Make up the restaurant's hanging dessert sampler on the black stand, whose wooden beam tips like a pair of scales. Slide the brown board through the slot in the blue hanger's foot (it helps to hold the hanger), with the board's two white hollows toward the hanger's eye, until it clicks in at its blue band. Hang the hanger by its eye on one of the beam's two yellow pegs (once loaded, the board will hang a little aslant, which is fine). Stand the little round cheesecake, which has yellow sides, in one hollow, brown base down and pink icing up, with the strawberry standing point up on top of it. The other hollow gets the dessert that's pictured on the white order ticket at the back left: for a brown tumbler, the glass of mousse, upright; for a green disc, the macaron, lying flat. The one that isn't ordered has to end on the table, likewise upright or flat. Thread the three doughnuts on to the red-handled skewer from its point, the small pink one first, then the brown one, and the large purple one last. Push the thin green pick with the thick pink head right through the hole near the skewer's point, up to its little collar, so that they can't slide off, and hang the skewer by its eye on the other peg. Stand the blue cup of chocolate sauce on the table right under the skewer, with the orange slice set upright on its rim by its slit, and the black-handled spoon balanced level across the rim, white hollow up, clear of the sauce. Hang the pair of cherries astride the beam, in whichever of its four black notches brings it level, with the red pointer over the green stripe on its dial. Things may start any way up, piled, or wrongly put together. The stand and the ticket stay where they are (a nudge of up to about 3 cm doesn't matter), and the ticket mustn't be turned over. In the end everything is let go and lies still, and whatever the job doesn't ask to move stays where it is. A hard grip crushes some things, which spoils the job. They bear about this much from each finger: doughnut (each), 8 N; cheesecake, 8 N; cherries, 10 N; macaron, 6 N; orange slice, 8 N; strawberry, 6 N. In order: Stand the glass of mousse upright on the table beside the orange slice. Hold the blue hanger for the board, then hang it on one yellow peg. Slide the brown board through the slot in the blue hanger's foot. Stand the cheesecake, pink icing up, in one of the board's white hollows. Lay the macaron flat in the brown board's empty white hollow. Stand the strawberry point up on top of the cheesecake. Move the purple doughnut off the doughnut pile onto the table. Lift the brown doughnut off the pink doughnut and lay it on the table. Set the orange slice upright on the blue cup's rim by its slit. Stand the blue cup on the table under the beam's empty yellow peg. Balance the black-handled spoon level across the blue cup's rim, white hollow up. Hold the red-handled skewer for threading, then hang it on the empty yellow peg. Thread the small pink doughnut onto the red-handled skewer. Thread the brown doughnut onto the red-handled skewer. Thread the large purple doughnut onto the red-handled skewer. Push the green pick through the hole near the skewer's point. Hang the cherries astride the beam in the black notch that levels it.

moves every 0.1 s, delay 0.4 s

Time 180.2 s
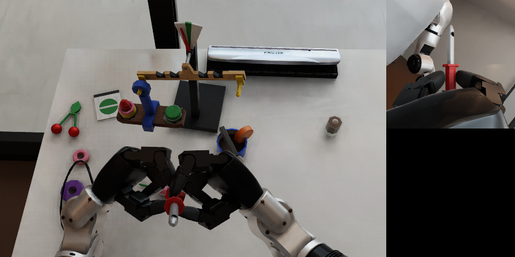C559 R483632305416478451471442576014e544638271 L480639311576474441536441572016e442645268

R510508512496515487490 L480510513503493521500
R511514515496515486490 L482509513503494521500
R512521520496515486490 L481509514504493521500
R512527523496516486490 L480509514503493521500
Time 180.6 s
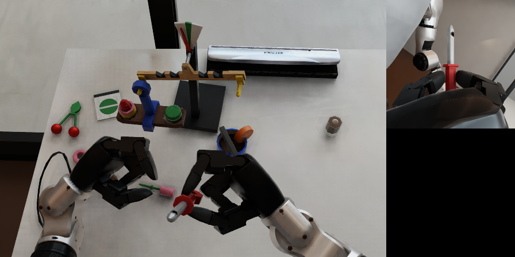C559 R487630305406490467476451584014e554632266 L472642316581484444539444573016e439642273

R513531525496516486490 L480509514503493521500
R513533525496516485490 L479509515503492521500
R513533525496516485490 L479509516504492521500
R513532525496515485490 L478508517504492522500
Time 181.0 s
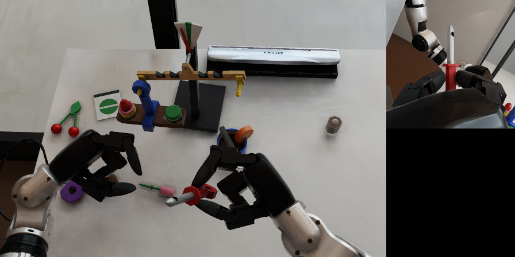C559 R490636310401504484484460590014e557630265 L466646320586509449549453574016e432639274

R509522517497510490490 L478509518504492522500
R506510509499505495490 L478509518504492522500
R503503503 L478509518504492521500
R502500502 L477510517504492522500
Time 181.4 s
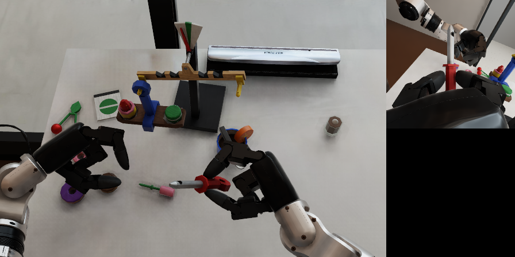C559 R494647318402520501495467594014e556631265 L460650324583533456555464576016e428635275

R502500502 L478510517504492522500
R501499502 L478510518504492522500
R501499501 L478509518504492522500
L476509518504492522500
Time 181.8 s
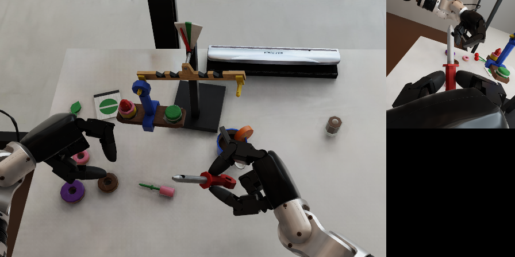C559 R496651320404526507498469595014e555632266 L452654330573559465557477579016e424631277

L483504513503494514500
L484503512503495513500
L484503512504494513500
L483503513504494514500
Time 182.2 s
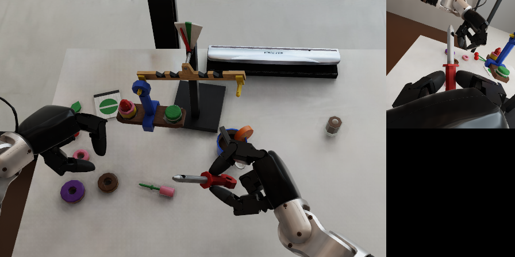C559 R496651321404527507498469595014e555632266 L446658335556578472556489582016e423629278

L487500510503496509500
L488499509503496507500
L488499508503496507500
L488500508503495508500
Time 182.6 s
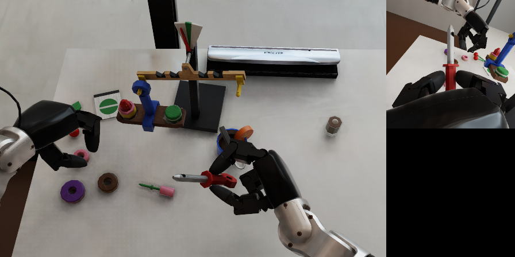C559 R496651321404526507498469595014e555632266 L443661338546585475555495583016e423628279

L489499509503496508500
L489498509503496507500
L489499509503496507500
L490498507502496505500
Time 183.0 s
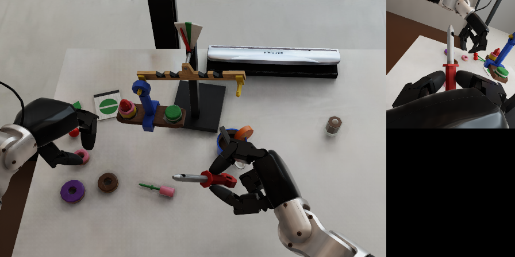C559 R496651321404526507498468595014e555632266 L440662339538589477553498585016e423627280

L492497505502497503500
L494496504502498501500
L495496504
L495495504
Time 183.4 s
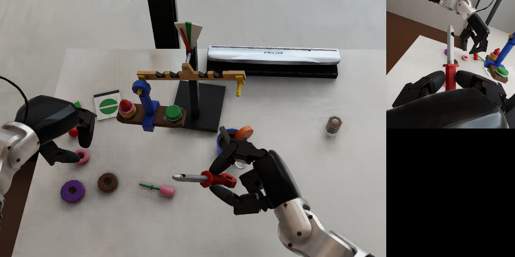C559 R496651321404526507498469595014e555632266 L439663341531593480552501586016e423627281

L495495504
L496496503
L496497503
L498497502
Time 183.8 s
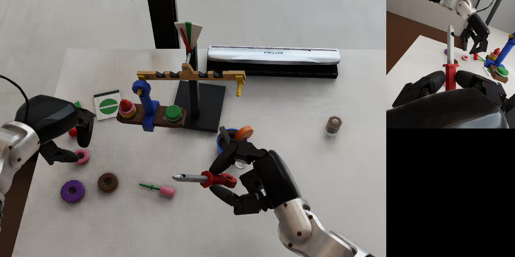C559 R496651321404527507498469595014e555632266 L438664341530593480551502586016e423627281

hold
hold
hold
hold
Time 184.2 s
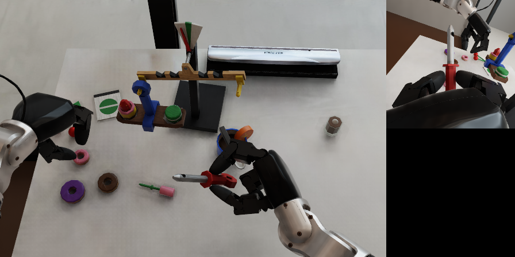C559 R496651321404527507498469595014e555632266 L437663342530594482550501587016e423627281

hold
L500501499500500500525
L500501499500500500525
L499501500500500500521
L499500500500500500514
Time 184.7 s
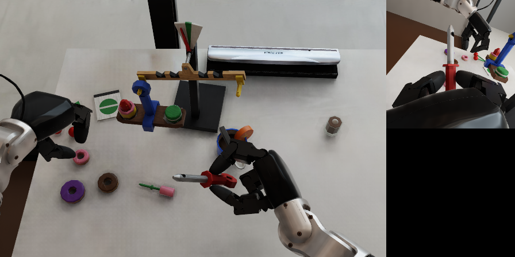C559 R496651321404527507498469595014e555632266 L437662343530594482550500587016e423626281

L500500500500500500510
L501499501500500500508
L501499501500500500506
L501500500500500500506
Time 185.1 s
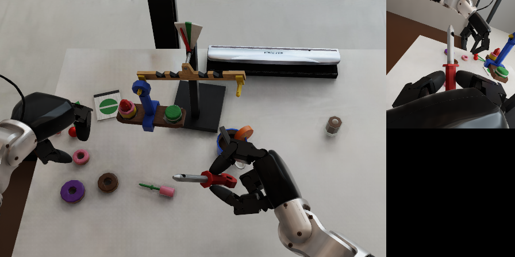C559 R496651321404527507498469595014e555632266 L437663342530594482550501587033e423627281

L500500500500500500505
L501500500500500500505
L501508499500500500505
L502514499500500500505
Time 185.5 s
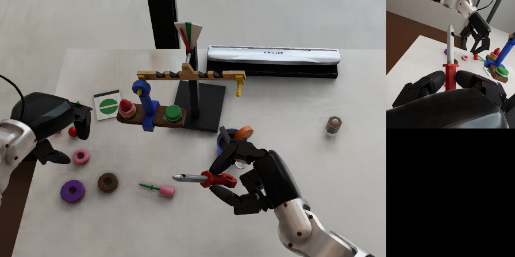C559 R496651321404527507498469595014e555632266 L437662342530594482550501587037e423627281

L501517498499500500505
L501516496
L502513497
L503511498
L502511498
L502511498
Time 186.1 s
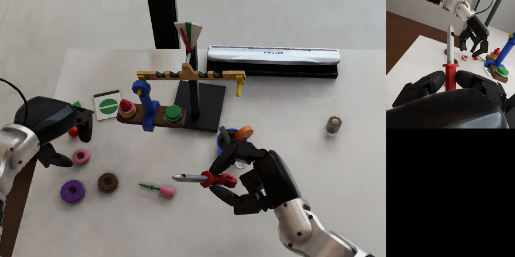C559 R496651321404527507498469595014e555632266 L437666342531594482549500587037e424627281

L502511498
L502507499
L502504499
L502502499
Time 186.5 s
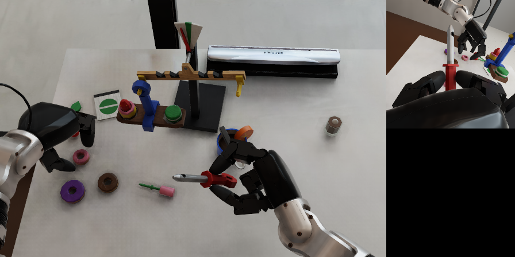C559 R496651321404527507498469595014e555632266 L437669342531593482549501587037e425628281

L502501499
L502501499
L502501499
L501501499
